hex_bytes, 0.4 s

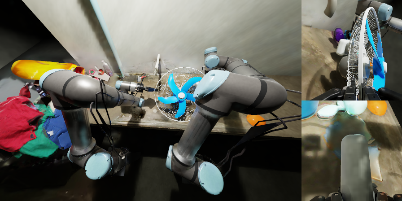R 510 633 498, 30 86 -42, -28 -34 -90, 45. L 20 570 436, 97 24 -1, 16 -69 -71, 11. Camera 746, -4 86 51, 100 5 0

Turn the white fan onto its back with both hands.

7C97838447DE81E7C9EFC7C67A482A80B8057CBFEE
